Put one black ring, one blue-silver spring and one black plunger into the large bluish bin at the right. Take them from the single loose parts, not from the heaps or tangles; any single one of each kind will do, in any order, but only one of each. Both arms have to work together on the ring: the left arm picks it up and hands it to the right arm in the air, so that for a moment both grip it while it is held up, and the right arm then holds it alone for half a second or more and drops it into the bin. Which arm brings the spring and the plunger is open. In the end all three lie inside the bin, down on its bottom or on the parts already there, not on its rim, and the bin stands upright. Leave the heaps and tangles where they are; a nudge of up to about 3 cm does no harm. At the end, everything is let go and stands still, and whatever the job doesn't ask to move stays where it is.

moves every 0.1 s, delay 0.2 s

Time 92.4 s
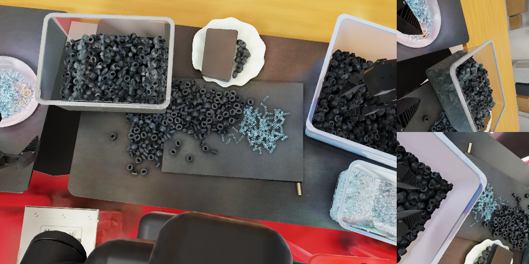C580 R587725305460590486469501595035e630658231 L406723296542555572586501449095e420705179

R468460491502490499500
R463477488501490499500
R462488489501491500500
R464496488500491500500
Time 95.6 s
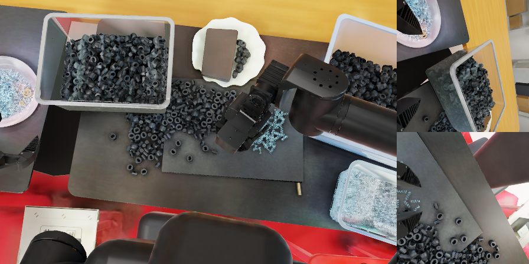C580 R521739286477593470421500561040e607666260 L406723296542555572586501449095e420705179

R497506499
R498503499
hold
hold
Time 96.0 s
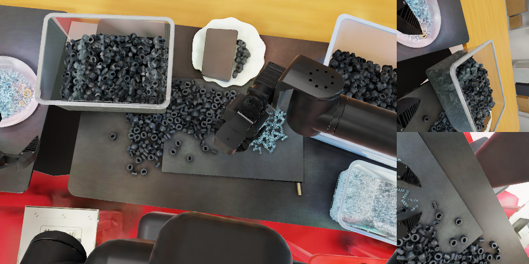C580 R520741285477593470421500561040e607667260 L406723296542555572586501449095e420705179

hold
L506502498499502501486
L511503496499504502486
L515504495498505502488
L515504494498505502494e490485488
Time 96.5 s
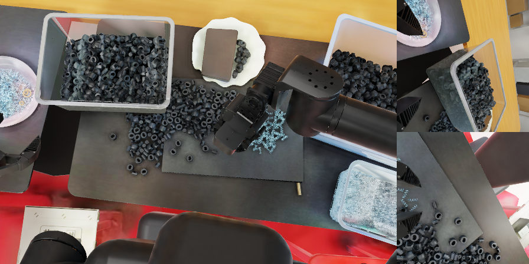C580 R520741285477593470421500561040e607667260 L408723295543556571584502447087e420704178

L515504494498505502500e487483486
L514505493497505503500
L514504495498504502500
L513504495498504502485
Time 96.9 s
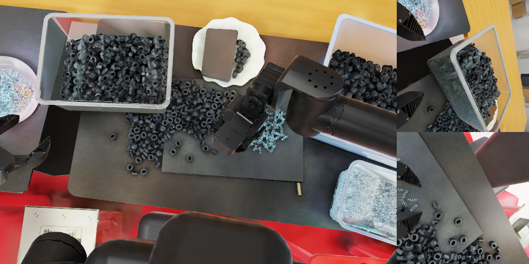C580 R520741285477593470421500561040e607667260 L413725293546559566581503441081e417699174

L514504495498505502485e489486492
L515504495498505502488e486483491
L515505493498505502495
L515505494498505502500
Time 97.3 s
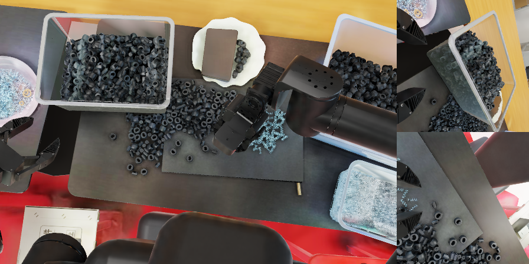C580 R520741285477593470421500561040e607667260 L418726291548562562577504437067e414696172

L515504495498505502500
L513503495498505502500
L513504494498505502485e489487496
L514504494498505502485e487485496
